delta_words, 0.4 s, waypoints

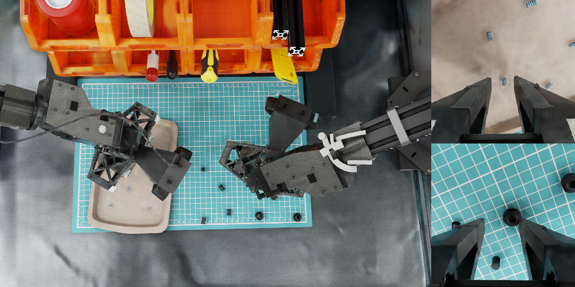R 107 772 104, 7 97 21, 92 2 -38, 29. L -135 774 125, -1 100 0, -51 -1 -86, 17. Camera 800, 3 98 18, 100 -3 0

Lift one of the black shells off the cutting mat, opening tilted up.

R right 7 down 10 ccw 1 tipright 1 close 1 L left 2 down 3 near 1 tipaway 0 close 1
